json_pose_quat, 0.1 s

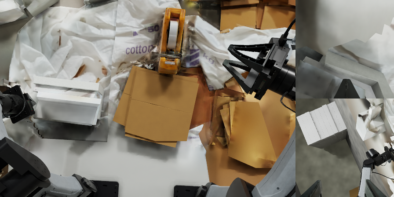R 341 -160 433, 45 87 -19, -39 0 -92, 43. L 270 393 63, 16 -16 -98, 88 48 6, 0. Camera 148 2 983, 17 1 -98, 5 -100 0
{"right": {"position": [0.341, -0.160, 0.433], "rotation": [0.635, -0.706, 0.311, -0.041], "gripper": 0.043}, "left": {"position": [0.270, 0.393, 0.063], "rotation": [0.108, 0.511, 0.853, -0.027], "gripper": 0.000}}

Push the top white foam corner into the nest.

{"right": {"gripper": 0.044}, "left": {"position": [0.271, 0.394, 0.064], "rotation": [0.104, 0.512, 0.852, -0.026]}}
